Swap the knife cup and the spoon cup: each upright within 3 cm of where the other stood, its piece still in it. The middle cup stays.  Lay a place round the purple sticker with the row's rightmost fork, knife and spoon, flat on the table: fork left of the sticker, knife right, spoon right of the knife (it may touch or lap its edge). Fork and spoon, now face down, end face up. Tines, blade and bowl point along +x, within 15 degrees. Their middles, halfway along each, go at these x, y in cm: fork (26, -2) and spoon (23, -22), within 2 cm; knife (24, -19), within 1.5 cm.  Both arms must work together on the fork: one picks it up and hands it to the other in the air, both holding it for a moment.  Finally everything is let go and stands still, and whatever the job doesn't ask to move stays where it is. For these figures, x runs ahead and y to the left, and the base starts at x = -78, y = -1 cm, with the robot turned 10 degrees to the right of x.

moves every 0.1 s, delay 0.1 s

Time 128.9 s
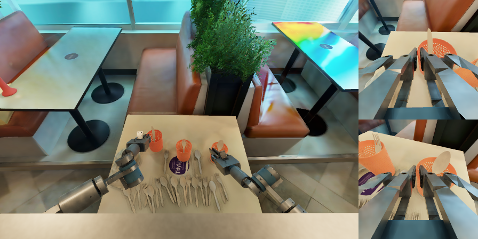C549 R551705374478559578595496530008e619640243 L461693389503565576600495500006e404637263 E500548

R500496500500500500508 L505500493500503500500
R500492500 L510500485500506500500
R506486504 L518501470500511500500
R512482509 L525500458500516500500
R525484519 L529502451500518500500
R534488525 L531502450500519500500e480504471
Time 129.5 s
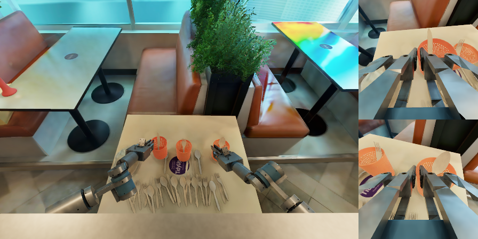C549 R554699377478559578595496530008e623638246 L471692376518565574598495481006e397637258 E500548

R541491530 L537502458500519500500e490504479
R543493533 L543502466499518499500
R542493532 L551501478500519500500
R540493530 L556501487500519500500e514500515
R529495521 L558500492500518499500e523501516
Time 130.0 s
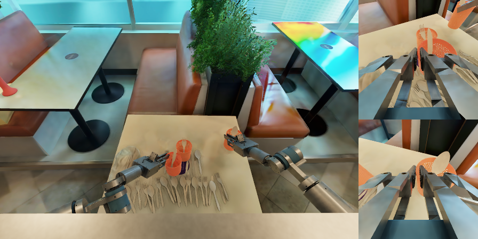C549 R574695392478559578595496530008e636631256 L494693357542565563585496447006e392637255 E500548

R519496514 L559499492499517498500
R508498506 L555499505500512499500
R502499502 L552498516500508500500e545497521
L551497526500504500500e557497516
L551497532
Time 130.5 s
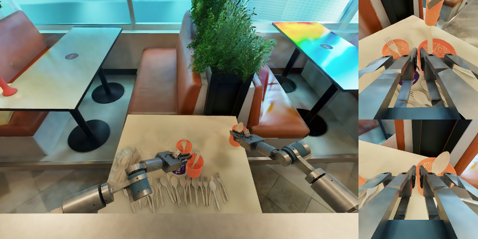C549 R581694397478559578595496530008e641628260 L522694360556566551570496429006e409635267 E500548

L550497535
L550496536
L547498534
L545500532
L533508523
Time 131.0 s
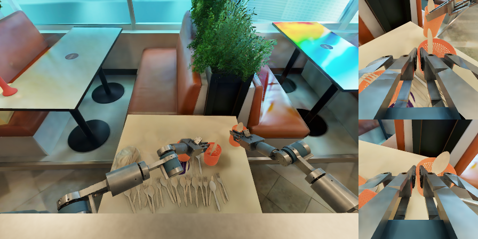C549 R581694397478559578595496529008e641628260 L547696377556566550570495429006e435624281 E500548

L522514515
L507519510502502501500
L501519505502502501500
L500515501
R500497500 L500510500
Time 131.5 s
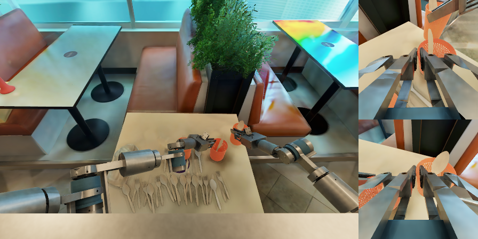C548 R577691400479559578595496529008e637628263 L550697387557565551570495428006e440610297 E500548

R500495500 L500504500
R499493500
R500495500
R500497500
hold
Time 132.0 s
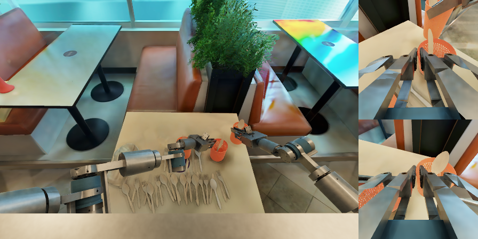C549 R575689399478559578595496530008e636627262 L549698385557565551570494429006e439610296 E500548

hold
hold
hold
L500500500500500500522
L500501500500500500522
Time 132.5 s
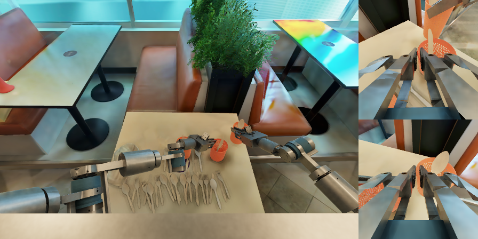C549 R575688399478559578595496530008e636627262 L548698385557565551570494428009e439610296 E500548

L500501500500500500516
hold
hold
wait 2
L499494499
L497488497
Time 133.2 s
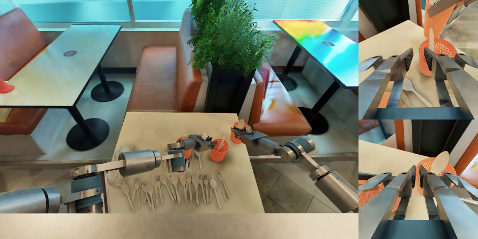C549 R575688399478559578595496530008e636627262 L548697385557565551570495428027e438610295 E500548

L492478494
L489469491e473518496
R493498501500498500500 L487465485e473520491
R486494504 L487463479
R471488508500496500500 L481468476
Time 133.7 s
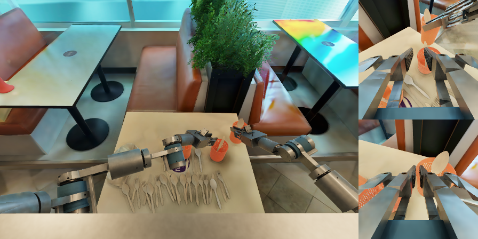C549 R574687400478559578595496531008e635627264 L544681380557564551569495428027e426617293 E500548

R457482511500494500500 L475475474e477523480
R450478514500494501500 L462490479499499502500e475528472
R448478515500494500500 L453501484498498501500
R447481512500493500500 L446508488498498502500
R445483509501492500500 L444510489e466520472
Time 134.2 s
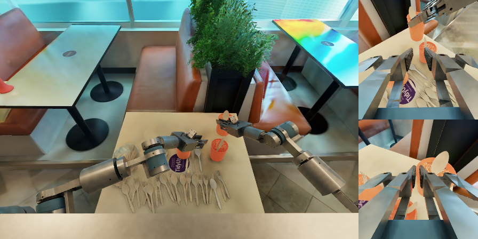C549 R554678405471559575592496539008e627627274 L530672370556565551570495429028e412627286 E500548

R443490504500491500500 L444510489499499502500e470521465
R442495500500491500500 L444512488498498502500
R442498498500491501500 L445510489
R441499497500490501500 L444510490499499502500e464506474
R441499497500490500500 L444510490498499502500e467505473
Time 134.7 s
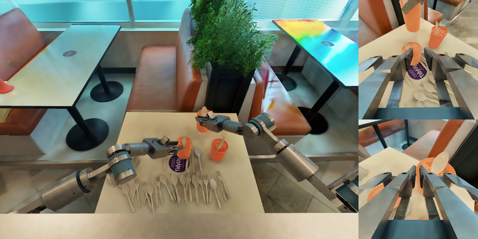C549 R522674407458559569584496555008e612625286 L498677364552568551572497430028e390633272 E500548

R441498496500490500500 L446510488498498502500
R441498493500490501500e465497510 L445510489499499502500
R442499491500491501500e463498507 L444510489499499502500
R443502486500492501500 L444510489498499502500
R445503483500492500500 L445510489498499502500
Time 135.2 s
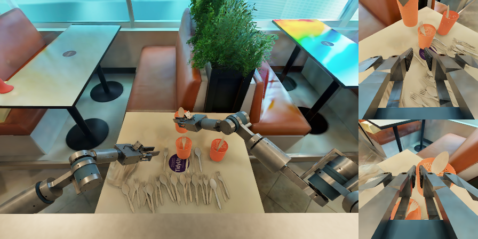C549 R492675403446559561573496569008e596622292 L469681358549571550573497432028e369630259 E500548

R449509477500494500500 L445509490499499502500
R452514472500496500500e468508487 L445510489499499502500
R455519468500497500500e468510482 L447509489499499502500
R456521465500497500500 L450508489499499502500
R462522469 L464507492
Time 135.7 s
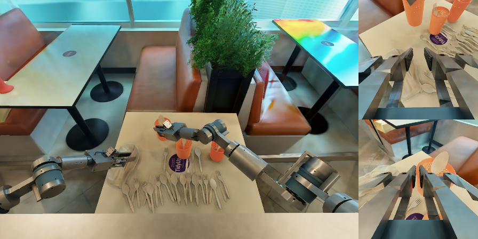C549 R467680391441558556566495575007e580623289 L441685353546574549575498433028e348619250 E500548

R466524473500498500500 L477505495e481481497
R478527483 L490502498e489488502
R488527491 L497501499
R495522496
R498517498
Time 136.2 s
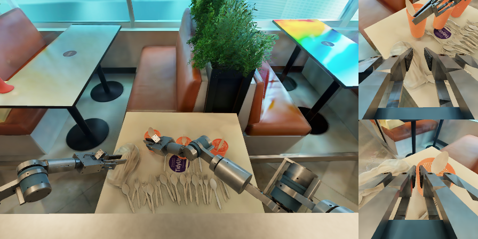C549 R455694381440558555565495576007e569625284 L432687351545574549575499433028e341612247 E500548

R499510500
R500506500e493502494
R499502500e495502493 Le498497505
Le498496505
hold
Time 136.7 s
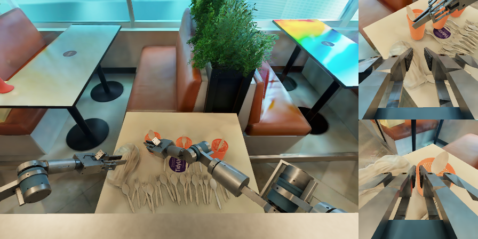C549 R455697381440558555565495576007e567625282 L432687350545574549575498434028e340611247 E500548

hold
hold
R500501499500500500521
R500500500500500500521
R500500500500500500514
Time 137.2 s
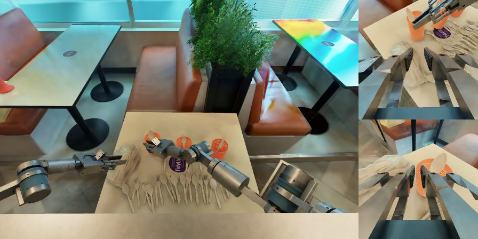C549 R455697381440558555565495576019e567625282 L432687350545575549575499433028e340611248 E500548

hold
hold
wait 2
R502494498
R504488497
R509476494
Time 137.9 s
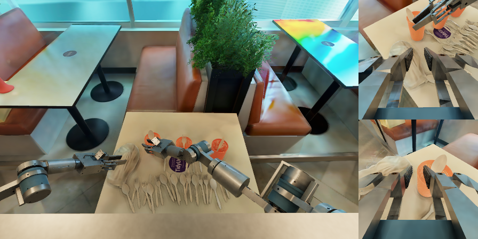C549 R454695380440558555565496576027e568626281 L432687350545574549575498434028e340610248 E500548

R513466490
R517460488
R519458485
R517467487
R514476490
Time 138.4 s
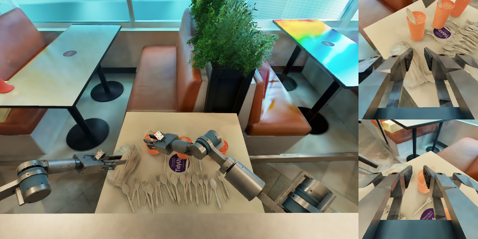C549 R461675374439558555564495576027e578631278 L432687350545574549575499433028e340610248 E500548

R508489495
R503497499
hold
hold
hold
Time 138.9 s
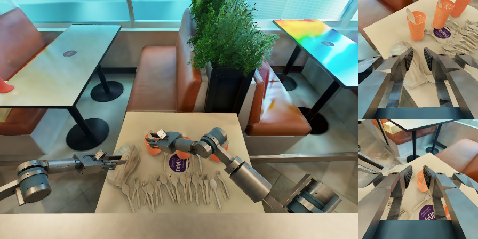C549 R464671372440558555564495576027e581632277 L432687350545574549575499433028e340610248 E500548

hold
hold
hold
hold
hold
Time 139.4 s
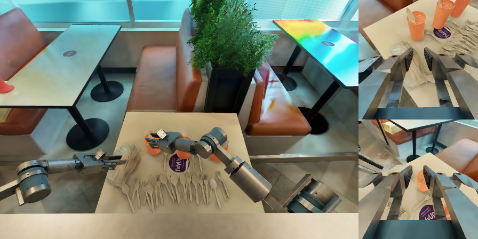C549 R464671372440558555564495576027e581632277 L432687350545574549575499433028e340610248 E500548

hold
hold
hold
hold
hold
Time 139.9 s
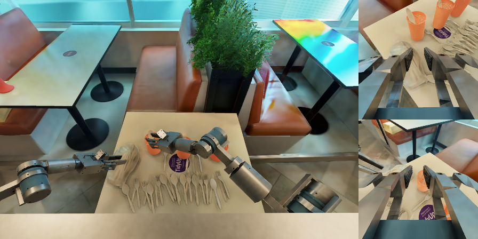C549 R464671372440558555564495576027e581632277 L432687350545574549575499433028e340610248 E500548

done
